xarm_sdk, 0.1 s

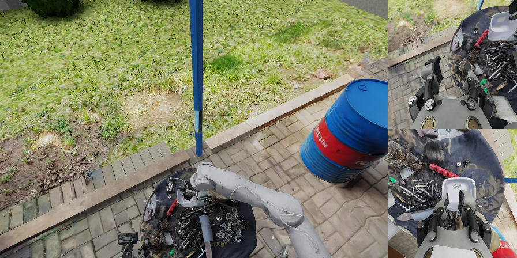R 567 35 115, 17 38 -91, 89 -45 -2, 23. L 446 285 153, 79 -21 -58, -28 -96 -3, 49. Camera 222 125 1115, 56 -23 -79, -38 -93 0
right.set_servo_cartesian([567.2, 35.4, 115.1, -178.5, -24.2, 62.4])
right.set_gripper_position(163)
left.set_servo_cartesian([446.1, 284.9, 153.1, -176.7, -54.3, -18.9])
left.set_gripper_position(348)

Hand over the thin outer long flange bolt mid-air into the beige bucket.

right.set_servo_cartesian([542.2, 13.6, 163.9, -176.3, -41.1, 62.1])
right.set_gripper_position(159)
left.set_servo_cartesian([439.3, 223.2, 122.2, -173.2, -37.3, -23.9])
left.set_gripper_position(91)
